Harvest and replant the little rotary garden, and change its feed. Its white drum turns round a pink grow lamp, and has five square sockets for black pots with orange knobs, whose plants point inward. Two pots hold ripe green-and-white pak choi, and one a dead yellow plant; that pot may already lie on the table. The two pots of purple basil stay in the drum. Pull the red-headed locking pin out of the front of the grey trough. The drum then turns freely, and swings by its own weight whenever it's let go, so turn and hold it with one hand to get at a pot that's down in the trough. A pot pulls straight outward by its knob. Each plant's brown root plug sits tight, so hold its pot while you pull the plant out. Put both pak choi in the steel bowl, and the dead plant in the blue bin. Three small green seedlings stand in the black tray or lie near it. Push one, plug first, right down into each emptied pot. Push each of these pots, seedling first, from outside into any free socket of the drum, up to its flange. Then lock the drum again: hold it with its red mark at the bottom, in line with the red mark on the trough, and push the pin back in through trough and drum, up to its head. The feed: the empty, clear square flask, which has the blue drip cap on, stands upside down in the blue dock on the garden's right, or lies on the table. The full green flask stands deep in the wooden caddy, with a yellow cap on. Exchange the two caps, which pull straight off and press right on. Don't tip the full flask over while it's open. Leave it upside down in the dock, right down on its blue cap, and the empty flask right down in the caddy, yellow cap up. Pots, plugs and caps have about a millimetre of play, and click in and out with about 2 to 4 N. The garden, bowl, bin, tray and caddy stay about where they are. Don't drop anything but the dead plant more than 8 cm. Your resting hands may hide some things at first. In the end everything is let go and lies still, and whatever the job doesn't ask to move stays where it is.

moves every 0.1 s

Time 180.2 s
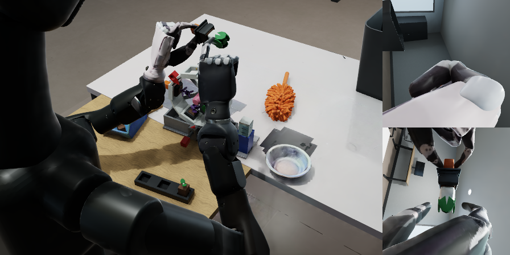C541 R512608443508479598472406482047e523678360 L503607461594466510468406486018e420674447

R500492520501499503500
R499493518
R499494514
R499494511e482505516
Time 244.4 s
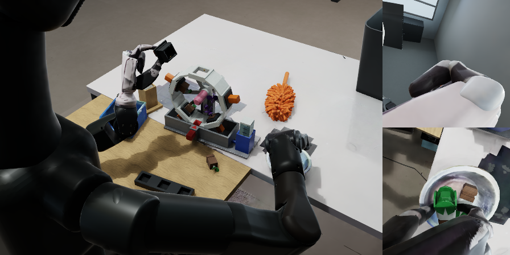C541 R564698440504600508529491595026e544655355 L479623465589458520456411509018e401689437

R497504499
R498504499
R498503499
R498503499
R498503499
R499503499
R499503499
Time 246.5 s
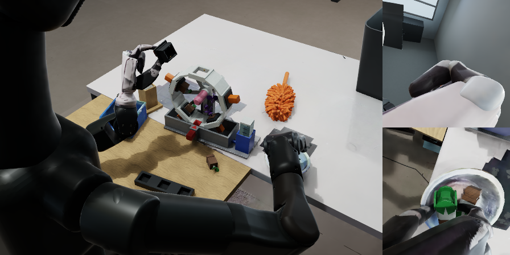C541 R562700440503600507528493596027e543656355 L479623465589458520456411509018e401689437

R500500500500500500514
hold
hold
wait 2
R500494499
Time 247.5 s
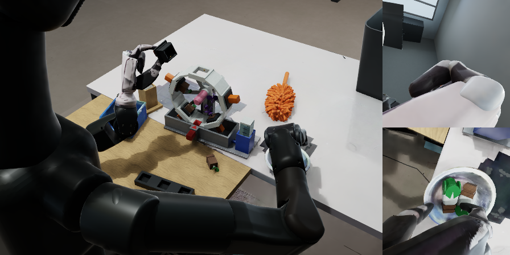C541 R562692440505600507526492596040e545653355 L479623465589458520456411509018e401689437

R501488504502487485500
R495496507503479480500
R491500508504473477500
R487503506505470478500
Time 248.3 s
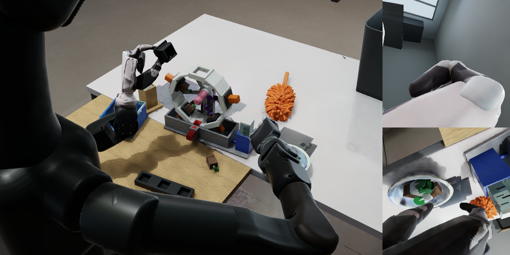C541 R550688447534580550439478577040e548649346 L479623465589458520456411509018e401689437

R477507487504465489500
R476507484501465489500
R475506482499465489500e508476504
R474502482497465490500e508471512
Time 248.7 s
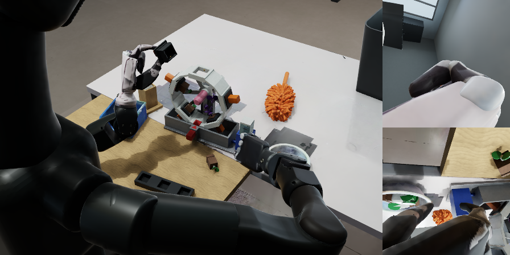C541 R537692439514575564407488534040e551644344 L479623465589458520456411509018e401689437

R477500483496466490500
R481499487494472493500
R484502489492478495500
R487502493493486497500e501480519
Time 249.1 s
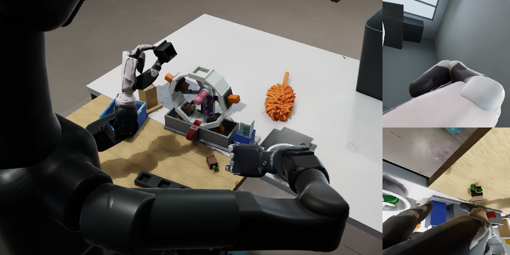C541 R530694432497580559400497499040e552637350 L479623465589458520456411509018e401689437

R491501497495491498500e501482517
R496498500499495498500
R499497503
hold
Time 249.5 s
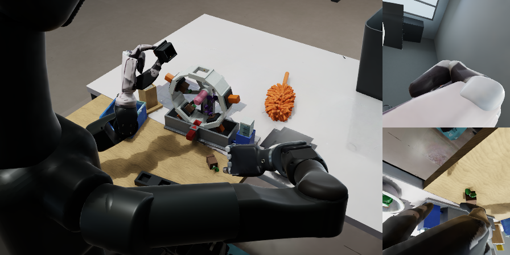C541 R528694431495582557400499493040e552633353 L479623465589458520456411509018e401689437

hold
hold
R494502502
R489503505
R479506510
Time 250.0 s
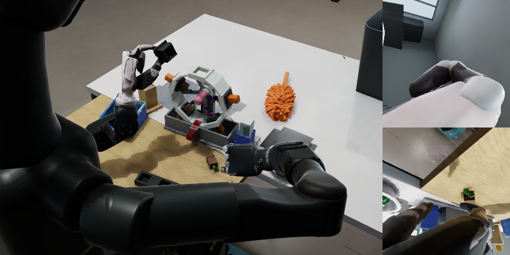C541 R526694433496582558400500493040e552634355 L479623465589458520456411509018e401689437

R471509514e495500519
R468511516e493501523
R471511516
R479512517
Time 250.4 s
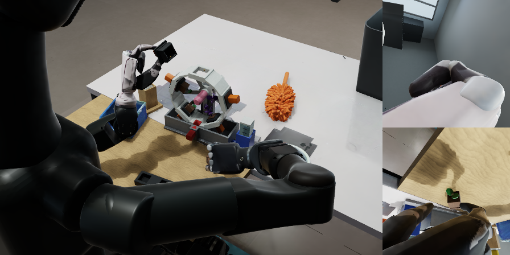C541 R516699439496582557400500493040e549635362 L479623465589458520456411509018e401689437

R484517515
R491518513
R494518510e491507517
R497514508e493504515
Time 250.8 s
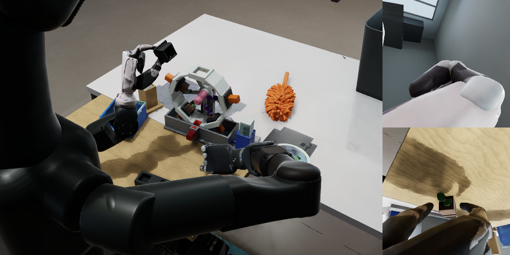C541 R513705443496582557400499493040e546639368 L479623465589458520456411509018e401689437

R498511506
R498503506
R498501502
hold
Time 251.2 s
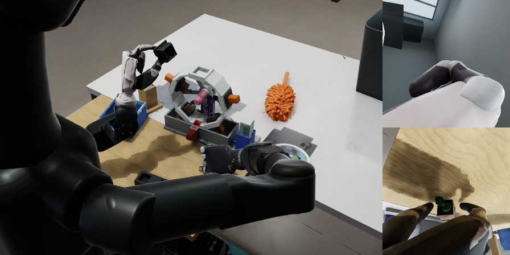C541 R513707445495582557400499493040e545640370 L479623465589458520456411509018e401689437

hold
hold
R500501499499500501460
R500500499499500501460
R500500500500500500483
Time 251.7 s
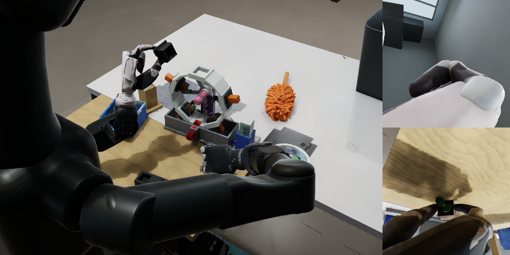C541 R513707445495582557400499493022e545640370 L479623465589458520456411509018e401689437

R500500500500500500483
R500501500500500500483
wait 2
R500496500
R500492500
R501485500
R502480501
R503472502501502501490
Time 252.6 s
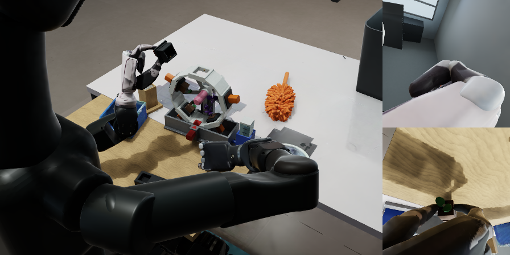C541 R511702444493582557400497492022e546637369 L479623465589458520456411509018e401689437

R503466503501504503490
R502465504502511513490e508485488
R501466505503517521490e508495482
R500466505503519527490
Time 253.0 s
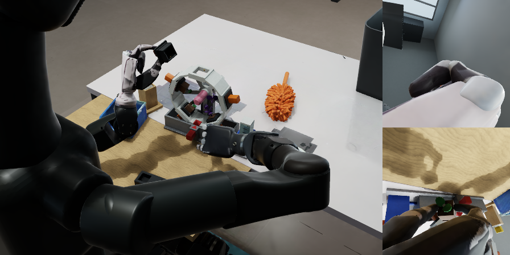C541 R510687447484578560404474508022e549633365 L479623465589458520456411509018e401689437

R497463505502521532490
R495463504501520535490
R493463503500517537490
R493464502498514538490
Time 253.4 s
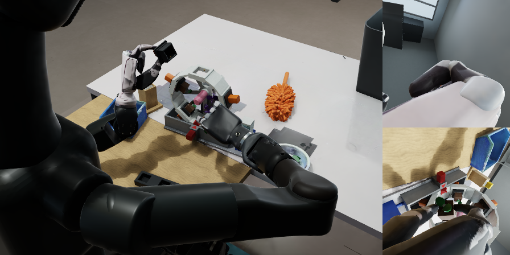C541 R507670450463565567435431531022e550639357 L479623465589458520456411509018e401689437

R492463502497512538490
R492462501497510538490
R491461500497507539490
R490462498496504539490
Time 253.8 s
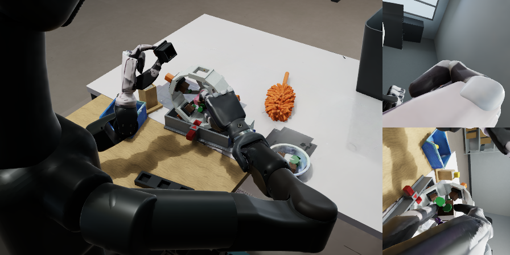C541 R504652451441541570487410541022e549644353 L479623465589458520456411509018e401689437

R490462497495501540490
R489461496495498540490
R490460495495496539490
R490460492495492539490e492519499
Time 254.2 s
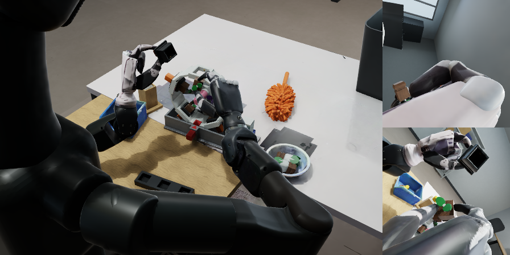C541 R501635450425507565536421550022e547649352 L479623465589458520456411509018e401689437

R490460490496490538490e491519500
R491462488496488538490
R490463486495485537490
R493467487495485534490
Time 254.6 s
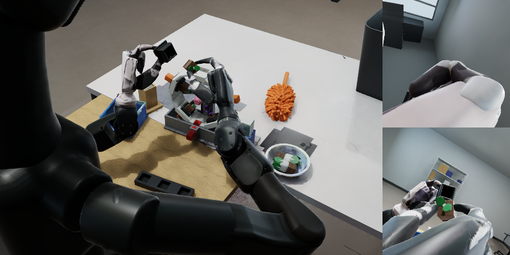C541 R499621446421469553562455565022e545654352 L479623465589458520456411509018e401689437

R495471487496485531490
R496481491496488523490
R497489494497491516490
R490495505499495509490e491511511
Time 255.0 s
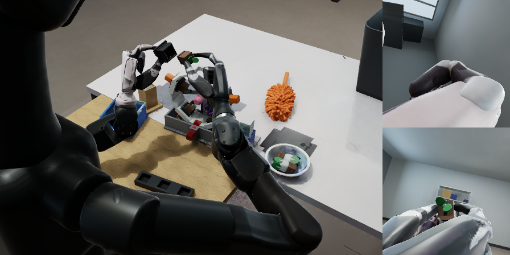C541 R497614443427448544561479576022e544656354 L479623465589458520456411509018e401689437

R482499514500499503490e487512522
R482501515
R488501512
R494502509
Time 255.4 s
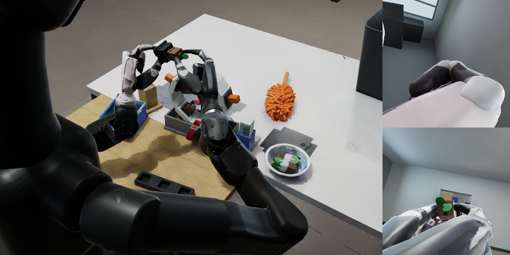C541 R492614448428446543561480577022e540660360 L479623465589458520456411509018e401689437

R497503508
R499502505
R499500502
hold
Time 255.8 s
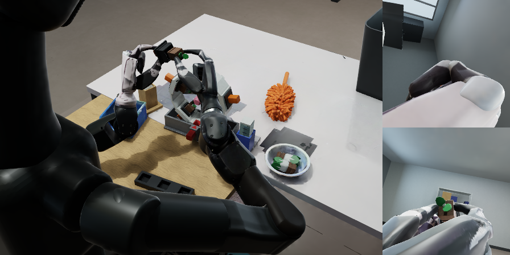C541 R492615450428447544561481577022e539660361 L479623465589458520456411509018e401689437

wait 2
R500499499500497500490
R500498499499495501490
R502496499499494503490
R502495498499492504490
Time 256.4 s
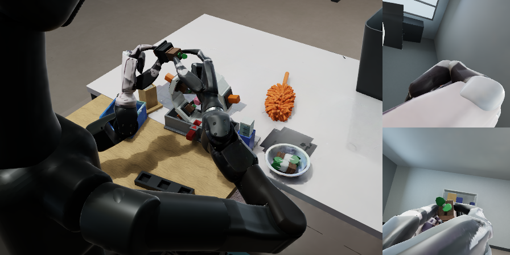C541 R491615450426446539555484582022e540659361 L479623465589458520456411509018e401689437

R502496498499493503490
R502497499500494502490
R501499502500497501490
R502501506
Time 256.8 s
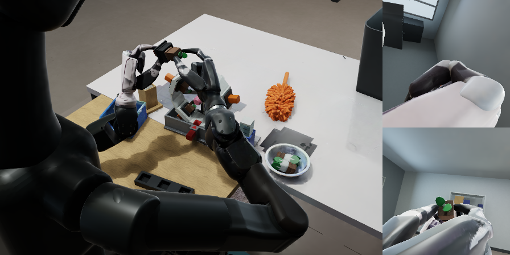C541 R491615450425444535550486585022e540658361 L479623465589458520456411509018e401689437

R501500504
hold
Re497504500
Re497504500
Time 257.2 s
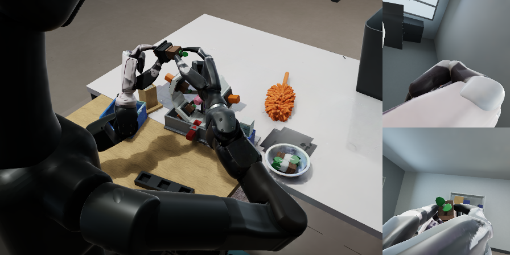C541 R491615450425444535550485585022e540658362 L479623465589458520456411509018e401689437

hold
hold
hold
hold
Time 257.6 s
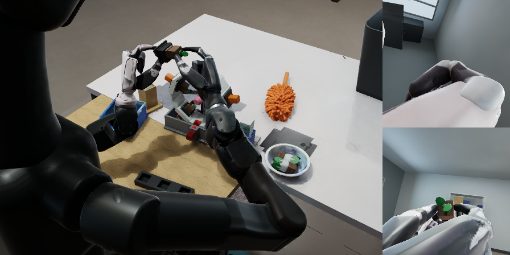C541 R492615450425444535550485585022e540659362 L479623465589458520456411509018e401689437

hold
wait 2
R499502501
R498504503499500499490
R498505505
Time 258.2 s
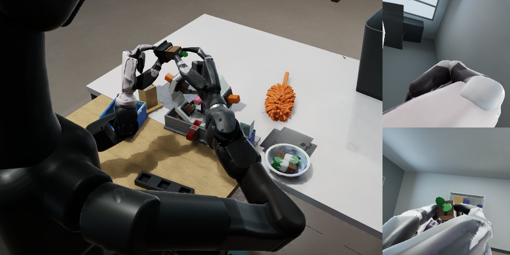C541 R491615451425444535550485585022e539659362 L479623465589458520456411509018e401689437

R498504506
R497504507
R497504507
R496505506
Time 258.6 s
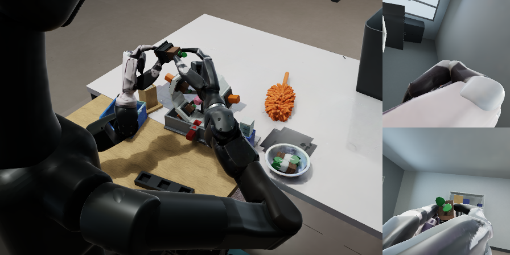C541 R491617453424445535550486585022e538660364 L479624465589459521457410510018e401689437

R495505506
R496504504
R497502502
R499501501
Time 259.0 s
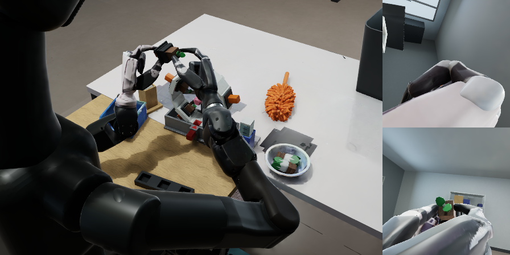C541 R490617454424444535550485585022e537661365 L479624466589459521457410510018e401689437

R499502501
R499502501
R499502501
R499502501
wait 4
R498501503
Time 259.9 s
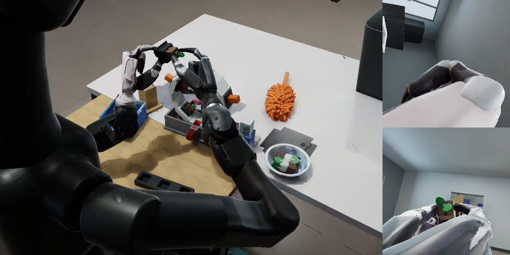C541 R489617454424445535550485585022e537660365 L479624465589459521457410510018e401689437

R496502505
R495503506
R494504507
R495503505
